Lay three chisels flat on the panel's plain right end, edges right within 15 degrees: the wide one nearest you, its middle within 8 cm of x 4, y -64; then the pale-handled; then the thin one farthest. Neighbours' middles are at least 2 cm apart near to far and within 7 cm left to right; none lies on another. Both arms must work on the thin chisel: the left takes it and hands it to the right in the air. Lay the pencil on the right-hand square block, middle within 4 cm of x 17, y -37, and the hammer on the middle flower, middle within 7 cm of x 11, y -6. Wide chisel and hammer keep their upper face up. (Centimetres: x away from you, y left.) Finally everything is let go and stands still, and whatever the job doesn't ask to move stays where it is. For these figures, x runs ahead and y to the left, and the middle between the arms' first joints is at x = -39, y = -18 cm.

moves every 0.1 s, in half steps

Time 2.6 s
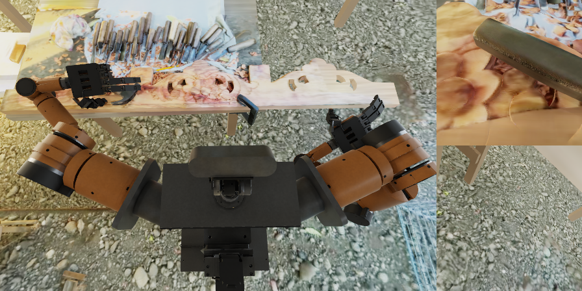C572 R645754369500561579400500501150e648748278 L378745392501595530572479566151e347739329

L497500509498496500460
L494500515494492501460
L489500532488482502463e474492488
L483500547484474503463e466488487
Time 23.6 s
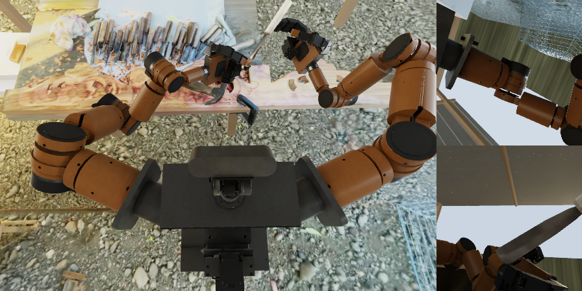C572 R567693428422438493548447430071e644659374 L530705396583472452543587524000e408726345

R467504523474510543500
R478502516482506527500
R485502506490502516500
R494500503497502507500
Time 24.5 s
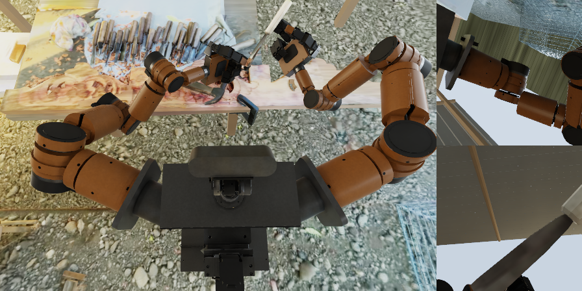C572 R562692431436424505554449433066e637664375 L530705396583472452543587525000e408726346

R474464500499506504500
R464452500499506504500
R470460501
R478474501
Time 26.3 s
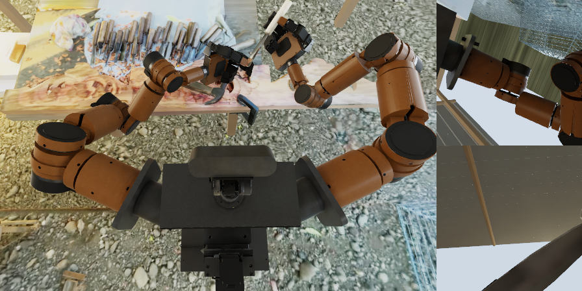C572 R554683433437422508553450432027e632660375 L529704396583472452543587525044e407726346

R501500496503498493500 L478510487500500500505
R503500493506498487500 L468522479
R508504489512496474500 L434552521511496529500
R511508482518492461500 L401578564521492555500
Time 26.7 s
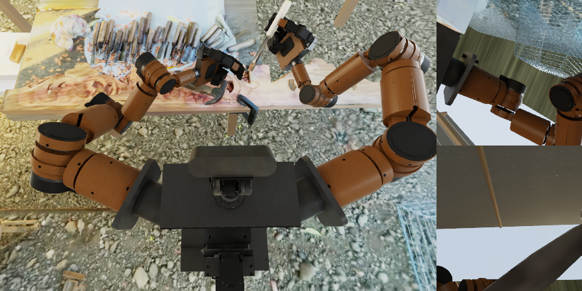C572 R554684430425433500547447430027e635657374 L517713398587488453528591530046e398726349

R517516477522490448500 L376574589526492563500e416434572
R518522471528488437500 L358578598529492568500e412422569
R526530470530486434500 L339564607532490572500
R530538471528486435500 L329554606532490572500
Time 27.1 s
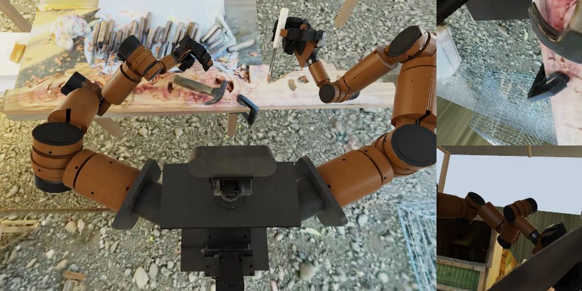C572 R558689424405472483530444423027e642649371 L489728416583539460483586548046e383713361

R534542474530488434500 L314540604529490568500
R538546474530488434500 L303532600527488567500e418436517
R547554474530486434500 L307524587525490557500e414446506
R551558476530486434500 L311518575522490549500
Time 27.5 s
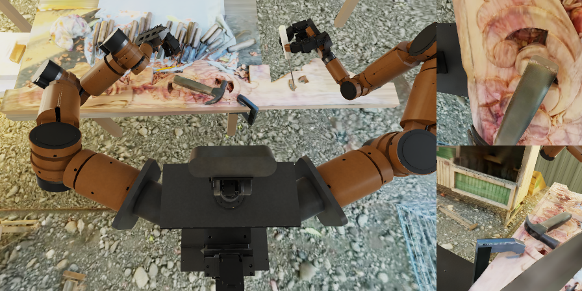C572 R567703417411536473509455411026e650638363 L442737440550584481440550562046e364699364

R559562478530488434500 L321518561517490542500
R566562481530488434500 L330516549514492536500
R573564486530486434500 L334518541513490528500
R577564488528486435500 L341520531510490523500
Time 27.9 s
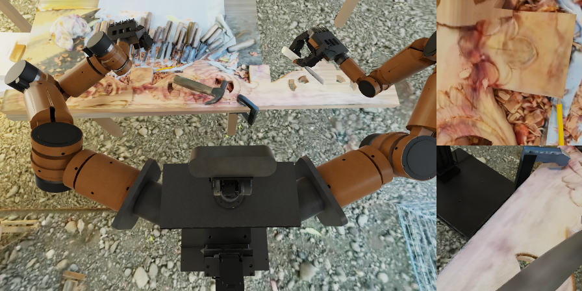C572 R583718413446581479500476403026e651631358 L405740451528596493425526561046e346694359

R588564490528488435500 L344522527509492521500
R592562493530486434500 L348522524509492519500
R585568497525488441500e496504501 L348522522507492519500e442464465
R579576498520492450500e499524518 L345522521507492519500e450466465
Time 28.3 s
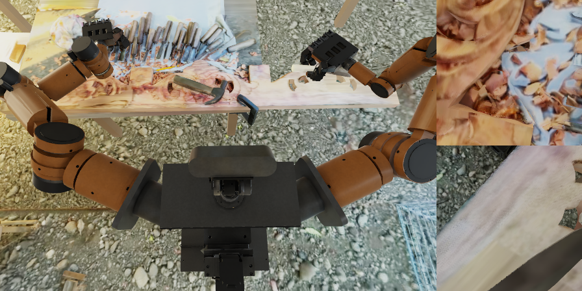C572 R602733412492600497503497400026e649630357 L372745457515599502419511558046e332688351

R544582499512496474500 L347518520507492519500
R512588498501498494500 L349518520507492519500
R506576497 L369516517507492517500
R503558495 L386514512506492513500
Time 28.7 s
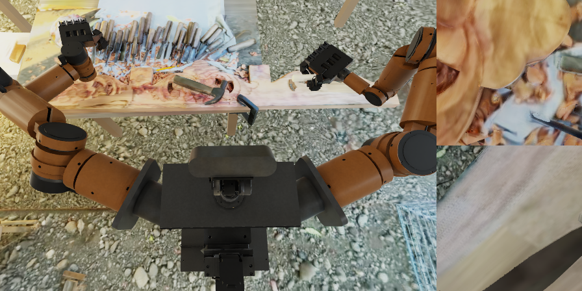C572 R606748412500600500505500400027e647642365 L345748461503600507416498554046e326685346

R502544498 L422510508504496510500
R500534498 L454508503501498506500
R500528498 L480502501
R502526498 L496500499
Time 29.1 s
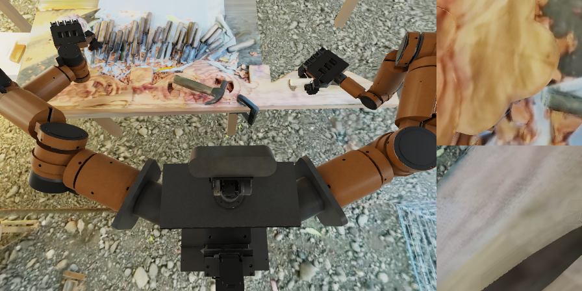C572 R606757412500600500505500400027e645650369 L333749462498600509415493552046e324685344

R502514498
R500504498
hold
hold
hold
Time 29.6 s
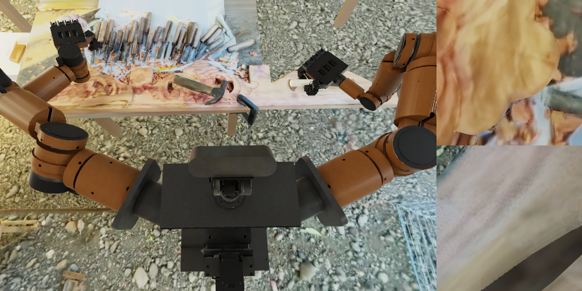C572 R606758412500600500505500400027e645652369 L333749462498600509415493552046e324685344

R500500500500500500521
R500500500500500500521
R500498498500500500515
R501494496500500500508
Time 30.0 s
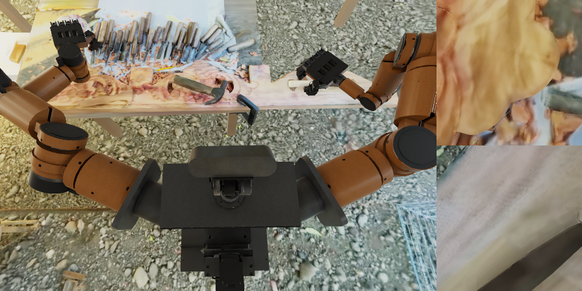C572 R606757412500600500505500400054e645651369 L333749462498600509415493552046e324685344

R501486496
R499478496
R500448498
R500424500
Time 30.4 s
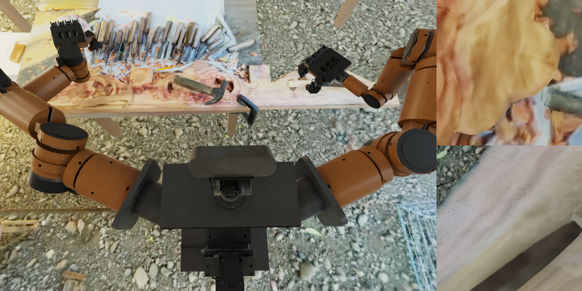C572 R606751411500600499505499400056e646645366 L333749462498600509415493552046e324685344

R500422502
R500426502
R498458502
R498488502e513492490
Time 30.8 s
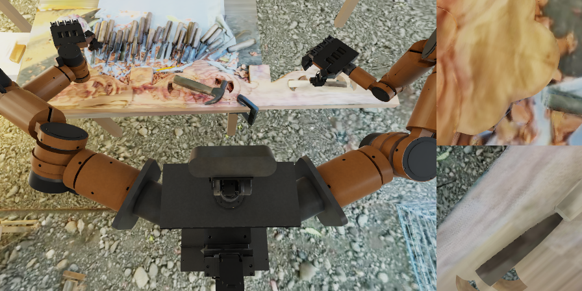C572 R606738411500600500505500400056e649631358 L333749462498600509415493552046e324685344

Re512500496
hold
hold
hold
L500504498500494502500
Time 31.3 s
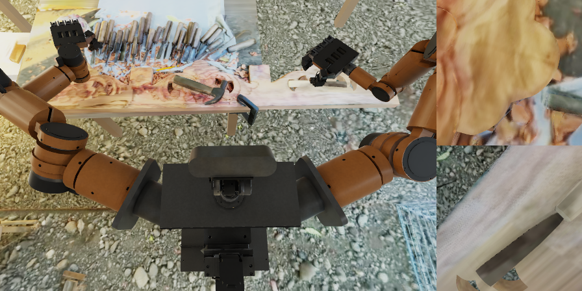C572 R606738411500600500505500400056e651631358 L333749462498600509415493552046e324685344

L497508496500486502500
L499516492498472500500
L496524488496460503500
L500530488494450503500
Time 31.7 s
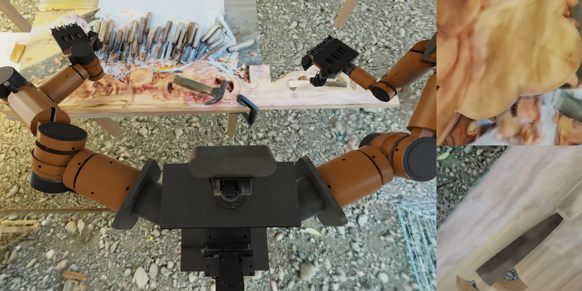C572 R606738411500600500505500400056e651631358 L330753459492600506404491527046e335695351

L499536484494440503500
L504538487496452501500
L507538491496464501500
L503536495498482500500
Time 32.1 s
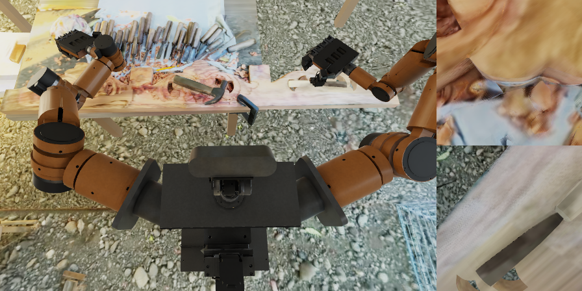C572 R606738411500600500505500400056e651631358 L329760457489599499401489495046e357706360

L508534501
L500526500
L502522498
L492514499500500498495
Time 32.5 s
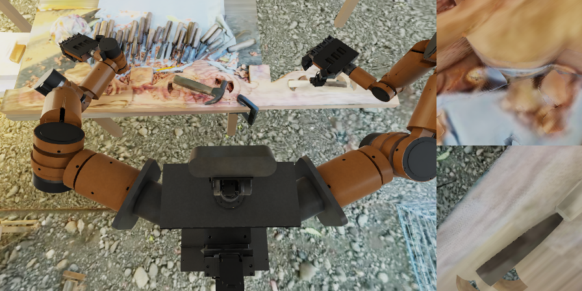C572 R606738411500600500505500400056e651631358 L330766457490599499401490494046e362709360

L486508500499500496495
L484506503501500496490
L483506505501500496490
L490508514499500492488
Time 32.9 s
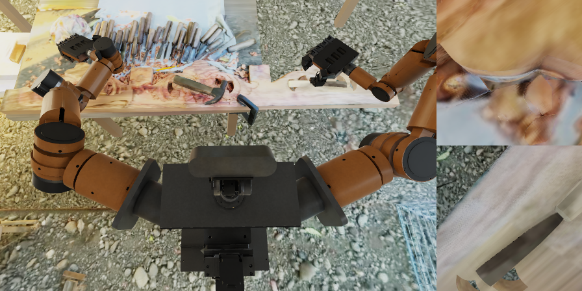C572 R606738411500600500505500400056e651631358 L327768458494600500400494494026e360708360

L498508525500500488489
L501504522502498486490
L503502516501498484492
L500496510500500490495
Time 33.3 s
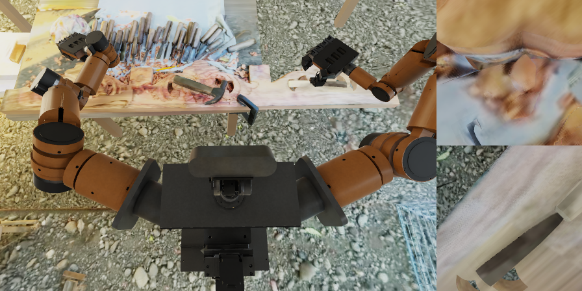C572 R606738411500600500505500400056e651631358 L327770462504600500400504494009e361706361

L493490505500500498492
L494480503
L498472500
L497448496
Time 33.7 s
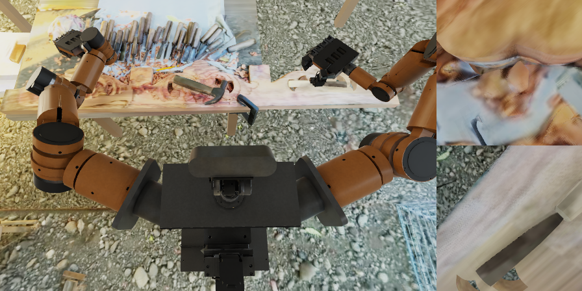C572 R606738411500600500505500400056e651631358 L326764462505600500400505493000e358703361

L496426490
L493440491
L495462495
L498482498
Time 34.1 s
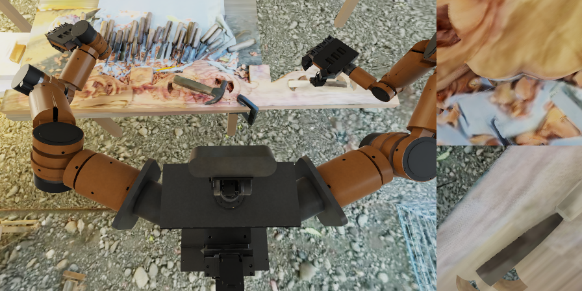C572 R606738411500600500505500400056e651631358 L325754460505600500400505493000e351699360

L498496500
hold
hold
R490496500497502507515 L516498499502504498500
R478490500492504515515 L532496497503506495500
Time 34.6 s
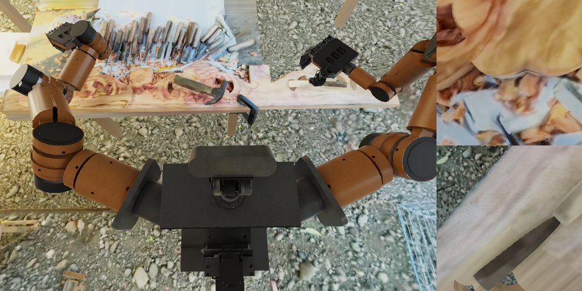C572 R604737411496600498504498400069e651632358 L328753460507600501400507495000e349698360

R455476499485506533500 L564488492502514489500
R435464500479508548500 L593484489504522485500
R424452506473512559500 L623476484507526483500
R418442509468514568500 L650468478509530478500
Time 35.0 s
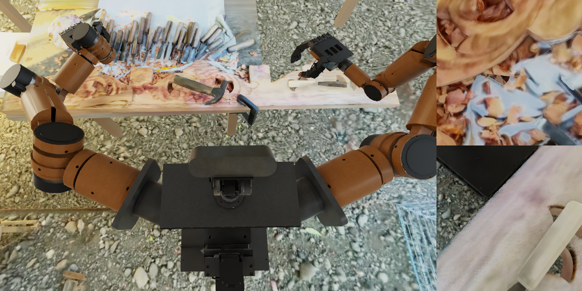C572 R589727411455587481501479402071e654635359 L352748457520598503403520513000e344696358

R423436512467514570500 L660464473508532474500
R430436515467514570500 L663462468506532475500
R440438520469514570500e506544525 L671462465506532473500
R447440523467514570500e500546526 L678464462505530471500
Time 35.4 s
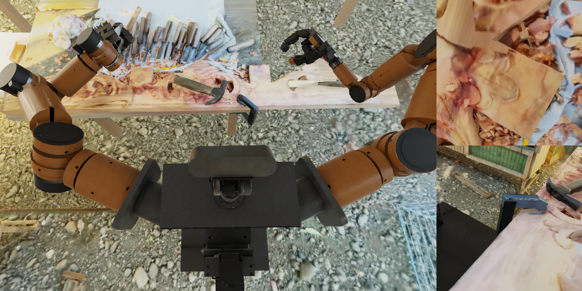C572 R575714414418549471507459409071e656642364 L385741451538592501413536535000e343694358

R458442527467514570500 L681466457503528467500
R462446528467514570500 L687466454500528464500
R469454531466514568500 L693468451496526460500
R475458532467514570500 L696468449493524459500
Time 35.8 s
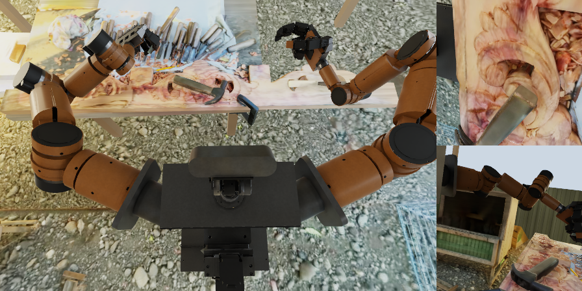C572 R566699423404481479528444422071e651654370 L432733439565575488439560552000e355698362

R481466533467514570500 L698466444491522455500e574514519
R483476533466514568500 L699464442489522453500e579516514
R488486526471512559500 L697458440489522453500
R489492522476510552500 L697454438486522452500
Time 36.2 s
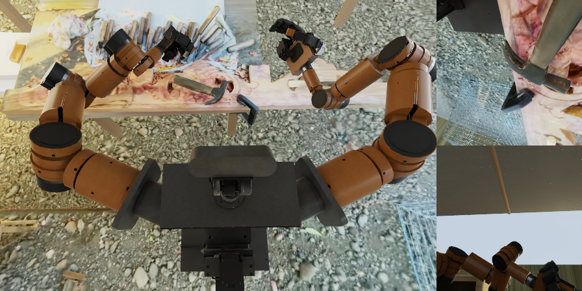C572 R564694429422437496547446431071e644663374 L471725428583549473470579553000e371703365

R492496515485506535500 L692448435484522452500
R495500507491502518500 L688440432484520450500
R499500504495502509500 L677432431486520452500
L671428430487520454500
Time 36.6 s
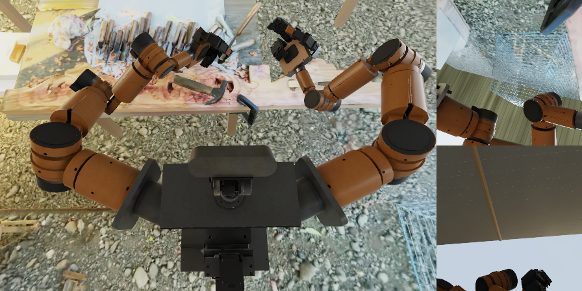C572 R563693431435424504555449433071e641667376 L518710412588507454516588544000e396710360

L639436442488518461500
L608446452489514469500
L570464471493508479500
L540478482496506488500
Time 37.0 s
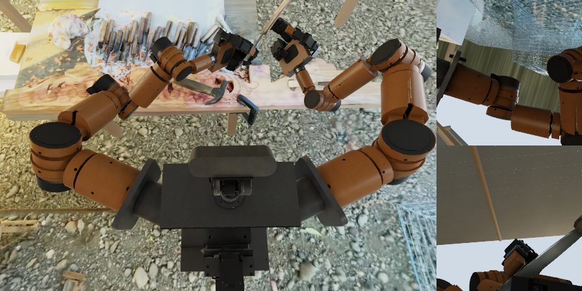C572 R563693431435424504555449433071e641667376 L538700404583486446538585536000e410711355

L517490491497502494500
L504498497
hold
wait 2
R490494504498504502485
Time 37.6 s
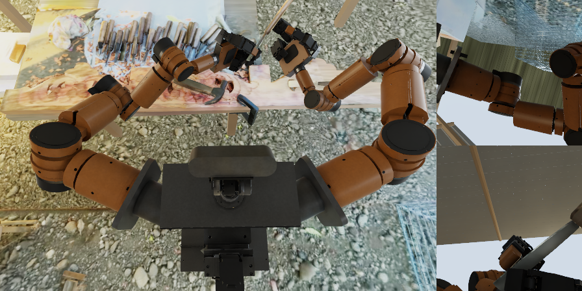C572 R563693432435424505554449433064e640667376 L540699403582484446540585535000e411711355

R481488509497508507485
R467474511497510509500
R457462513497510509500
R467464507499504506500
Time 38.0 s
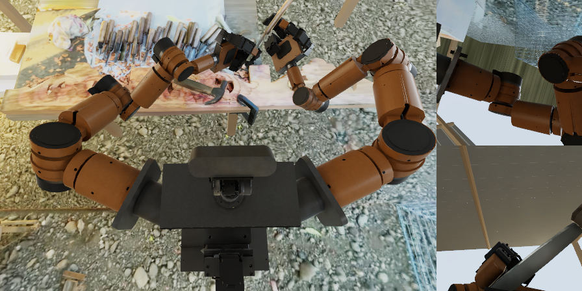C572 R556687434440421511552451430056e633668376 L540699403582484446540585535000e411711355

R476470504
R486488504500500500480
R493502505500500500480
R495502505500500500482
